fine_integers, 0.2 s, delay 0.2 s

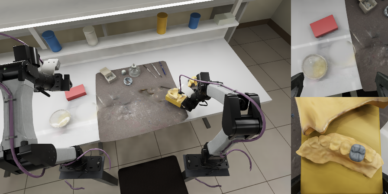R 316 -246 57, 22 35 -91, 78 -63 -5, 70. L 274 358 306, 47 0 -88, 2 -100 0, 90. Camera -150 -22 861, 54 1 -84, -1 -100 -2
31557,-24611,5720,-25929,-12211,-5275,6982,27376,35836,30572,-30466,-283,-7644,8960

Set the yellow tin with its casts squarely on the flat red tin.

33766,-13968,6984,-28552,-6661,-7288,2835,27375,35834,30574,-30466,-283,-7646,8960
